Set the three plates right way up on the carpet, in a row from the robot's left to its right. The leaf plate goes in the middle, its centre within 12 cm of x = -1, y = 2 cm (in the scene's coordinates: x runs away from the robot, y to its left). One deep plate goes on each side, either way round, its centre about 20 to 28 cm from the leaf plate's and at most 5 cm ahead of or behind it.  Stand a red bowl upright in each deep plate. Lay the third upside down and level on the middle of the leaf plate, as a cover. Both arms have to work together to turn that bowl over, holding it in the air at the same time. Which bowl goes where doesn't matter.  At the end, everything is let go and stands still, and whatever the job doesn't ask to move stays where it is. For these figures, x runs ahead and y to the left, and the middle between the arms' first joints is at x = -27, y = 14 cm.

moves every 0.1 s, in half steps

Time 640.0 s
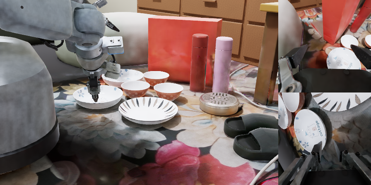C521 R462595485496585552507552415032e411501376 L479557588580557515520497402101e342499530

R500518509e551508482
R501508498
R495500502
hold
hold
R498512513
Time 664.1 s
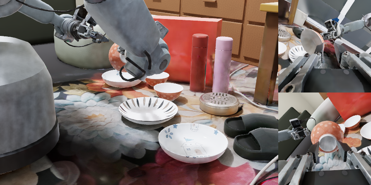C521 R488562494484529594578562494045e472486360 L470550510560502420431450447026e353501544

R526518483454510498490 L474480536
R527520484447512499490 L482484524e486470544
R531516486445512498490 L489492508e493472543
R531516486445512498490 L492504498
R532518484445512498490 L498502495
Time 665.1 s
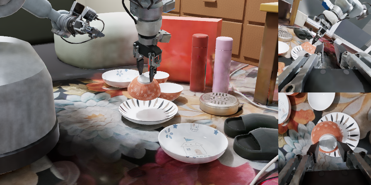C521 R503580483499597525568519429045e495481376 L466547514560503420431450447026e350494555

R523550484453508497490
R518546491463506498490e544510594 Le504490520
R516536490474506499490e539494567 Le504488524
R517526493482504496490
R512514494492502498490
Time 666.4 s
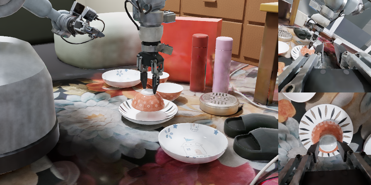C521 R505590482500600500564500423045e505483395 L466547514559503420431450447026e351493557

hold
hold
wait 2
R499512506502500496490 L497506507509502500500
R499526511504500491490 L495512515516504499500
R491544509503500493490e507500519 L490524531529508496500
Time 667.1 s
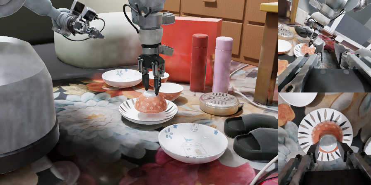C521 R506593483504600502564499423045e504484396 L465550516558509419430455445026e350490560

R485554504e512496526 L487534545541510493500
R500536500 L486542562554514490500e498456550
R504518500 L483546567561516489500e496450549
R502506501501500498519 L481548568562516490500
R499502502501500498519e522476515 L480546566562516490500
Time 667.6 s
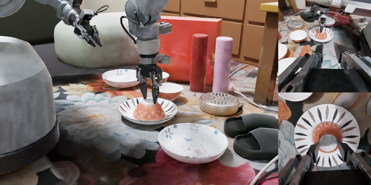C521 R506599483506600502564498423046e506484399 L461562531551542425421487440026e350481570

R496492500500500500517e528468516 L480548566562518490500
R500480500500498500505 L480546564561518489500
R496464503 L479546563561516489500
R495452497 L477546562561516489500
R494440504e522464495 L477548562562516490500
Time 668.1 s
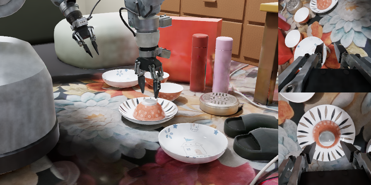C521 R505594482505600502563498423062e510478399 L456576550547575453414526456026e346470575

R495438506e524460496 L479548563562516490500
R496452503 L485550555558516490500
R494468499 L488556548557516492500
R493484501 L497556530547512494505
R498494504e513482511 L504554515536510495505
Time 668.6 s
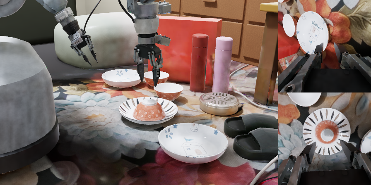C521 R504583483505600502563498423062e514471398 L453591566550586493414550492028e344471573

Re515480514 L514540509524506496500
L513530504516502499500
L511514501507500499500
R496500500 L503506499
R496500500
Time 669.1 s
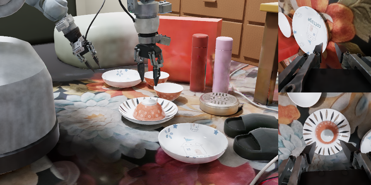C521 R505583483506600502564498423062e515469399 L455596567551586500414551499030e345477569

hold
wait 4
L509512495
L519524489
L527544486
L532556489
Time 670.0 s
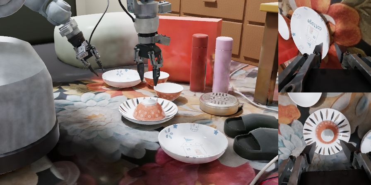C521 R504583483505600502564498423062e515469399 L460602565552586501414552499030e348483567

L524544496
L513528502
L503512504500502500470
L499504497500502500470
L499502497500500500481
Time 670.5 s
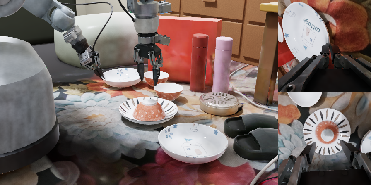C521 R504583483505600502564498423062e515469399 L462607565551586500414551499005e351488565

L499500497
hold
hold
L497492496
L494486495
L494476475
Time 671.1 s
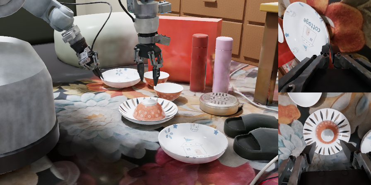C521 R504583483505600502564498423062e515469399 L461606564551586501414551499005e350487564

L497468461
L502470421
L503474397
L506484381
L506490385
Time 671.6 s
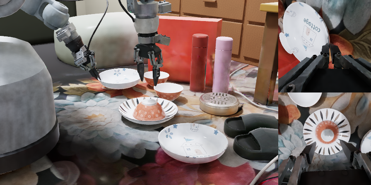C521 R504583483505600502564498423062e515469399 L460602544551586501414551499005e347488560

L507494421
L506494445
L502496477
L503496488
L504496497
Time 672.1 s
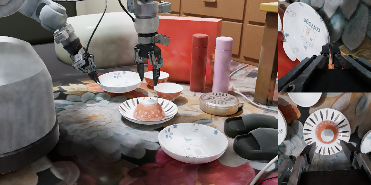C521 R504583483505600502564498423062e515469399 L460602535551586501414551499005e347491557

L504496497
L504496497
L504496497
L504496497
L502498496
L501498498
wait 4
R510500507504504502500 L502508501499500502496
R518502513507510503500 L503516504497500505496
R543504521512520508489 L503526504497500507496
R557506529519528511489 L505528507497500507496
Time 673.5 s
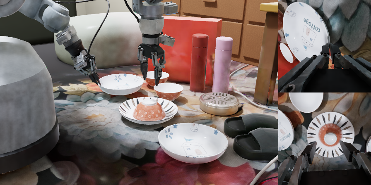C521 R506583486501600508559505419060e515469398 L461604535549587499413549498005e349492556

R581508539524536514481 L503522504
R590512543529542518487e494502484 L503512504
R590522543527542517483 L502506501498500499519
R584532538524540514489 L502502501498500499519
R555538533519530511490 L495494502500500500516
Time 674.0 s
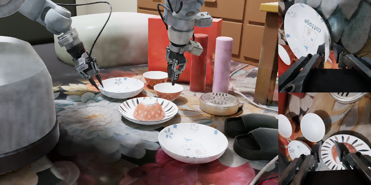C521 R526587500493593535524536410033e513472395 L462606535548588498412548498020e350493556

R539538525512522508494 L489486504502500501505
R521532517506512505500 L478470505
R511526510504506502500 L470458503
R507514503 L468452502
R504506502 L469450501
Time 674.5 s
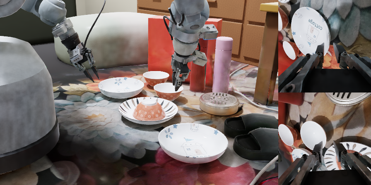C521 R529593503493591540516541410029e511476399 L457598535548588498412548498022e346487560

R506500501 L473462500
R504500500 L479474501
R504498500e506492505 L488490501
R504498500e506492505 L494498504
R504498500 L494504504
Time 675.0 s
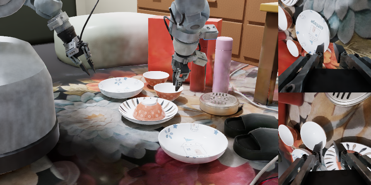C521 R529593503493591540516541410029e512475399 L454591535548587498412548498022e343482562

R504500502 L494504504
L494504504
L494504504
R504500500 L494504504
R504500500 L494504504
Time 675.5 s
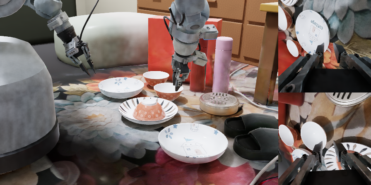C521 R529594503493591540516541410029e512475399 L454591535548588498412548498022e343482562

R503498499 L496504505
L496502503
hold
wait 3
R497514507
R492528516
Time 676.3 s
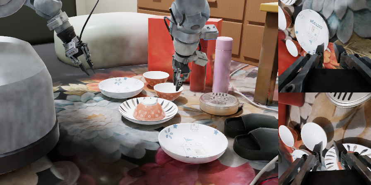C521 R529594505493591540516541410029e512476401 L454592535548588498412548498022e343482562

R487548523
R487562523
R493550514
R500532504
R504516500498502499471
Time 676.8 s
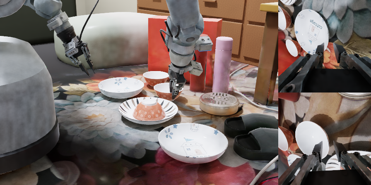C521 R527604509493591540516541410029e510481408 L454592535548588498412548498022e343482562

R501508498499502502471
R496504498499500502482
R499504497
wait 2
R500496496
R501490494
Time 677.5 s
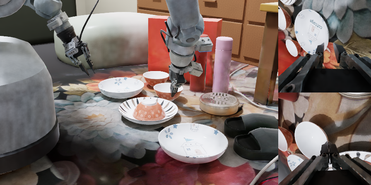C521 R527604509493591540516540410003e510481408 L453592535548588498412548498022e343482562

R499474484
R501458480500502500498
R502450477503504499498
R501446479
R498458481
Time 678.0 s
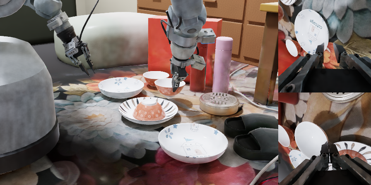C521 R528596501494592539514540409003e511476398 L453592535548588498412548498022e343482562

R498468490502502501498
R498482499
R501490503
R502494505
R504494506
R505494504
R505494504
R503494504
R503494504
R502496505
R504496506
R505496504
R502496505
R504496506
R505492494
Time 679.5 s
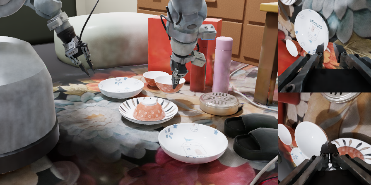C521 R527593500493592539513540409003e511474395 L453592536548588498412548498022e343482562

R506490483503502499498
R509490453503506499498
R503494433503506499498
R501498405500508500498
R498496393500508500498
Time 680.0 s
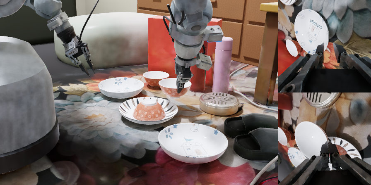C521 R530591483497591540509540409003e508469382 L453592536548588498412548498023e343482562

R498496384500510500498
R495498385501510503498e457474418
R495498385501508503498e455474423
R500496385502510501498
R503496386501510498498
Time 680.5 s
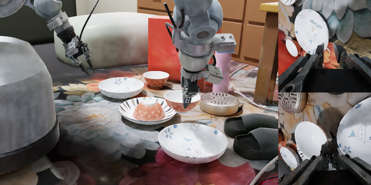C521 R530591452500591541501541409003e498461362 L453592536548588498412548498023e343482562

R502496385500510500498
R500498385500510500498
R502500381500510500498
R499500395499508502498
R503500406499508502498
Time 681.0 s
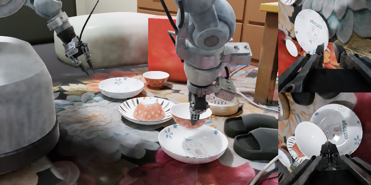C521 R531590425503591541493541409003e491451352 L453592536548588498412548498023e343482562

R503500437
R501502456
R501502480
R501500494
hold
